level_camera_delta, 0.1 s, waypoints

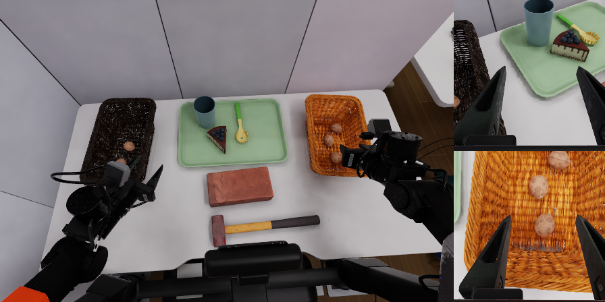R 352 617 295, -4 64 77, 100 3 2, 55. L -201 573 228, 39 23 89, 91 5 -41, 61. Camera 766, 0 91 42, 100 0 0

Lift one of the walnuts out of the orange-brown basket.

R500505520486499499499 L530500500498516501499
